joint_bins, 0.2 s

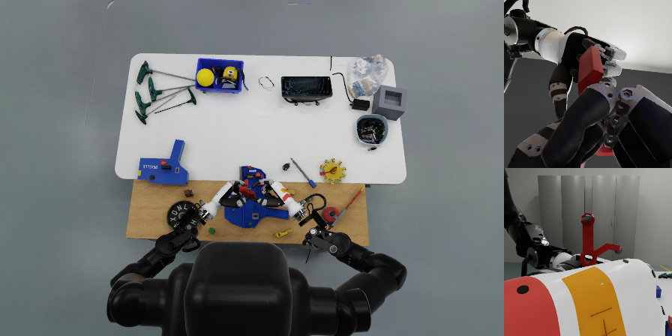R joints 22 -29 18 89 -53 -24 26, 330 -23 205, -4 98 17, 100 4 1, 35, tips -41 124 185, -43 179 202, -46 125 145, -65 132 133, -87 137 128. L joints -5 7 -43 -73 69 1 -24, 333 -12 185, 5 -94 34, 99 0 -13, 10, tips 36 114 196, 39 161 207, 41 119 149, 61 124 139, 84 127 136. Camera 79 -25 1306, 29 1 -96, 4 -100 0

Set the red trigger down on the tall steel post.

129 130 127 129 127 125 124 83 128 128 128 128 128 128 128 128 128 128 128 128 128 128 128 128 128 128 128 128 128 128 0 128 128 128 128 128 128 128 128 128 128 128 128 128 128 128
